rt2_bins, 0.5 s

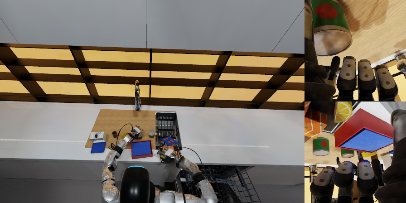R 242 -124 119, -1 54 -84, -74 -57 -36, 57, tips -11 -60 143, -11 -133 145, 3 -82 91, 19 -84 92, 32 -91 84. L 456 53 41, 15 -9 -98, 85 -49 18, 70, tips -11 59 140, -11 147 141, 6 89 85, 19 95 85, 32 100 78. Camera -66 -42 963, 71 -1 -71, 1 -100 3

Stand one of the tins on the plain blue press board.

0 128 128 128 128 128 128 67 128 128 128 128 128 128 128 128 128 128 128 128 128 128 128 128 128 129 128 129 128 139 131 136 128 132 119 129 128 128 128 128 128 128 128 128 128
